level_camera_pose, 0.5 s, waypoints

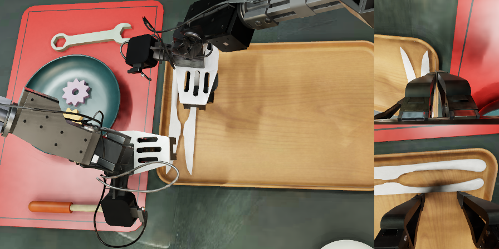R -134 826 366, -16 99 2, 10 0 100, 59. L -210 824 249, 23 96 18, -97 22 7, 5. Camera 841, -18 93 33, 98 19 0
R467706342484599502510500600059 L448706312523596518403522507005

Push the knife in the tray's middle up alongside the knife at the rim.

R465705341483598502509499600061 L448706312522596518403521507000
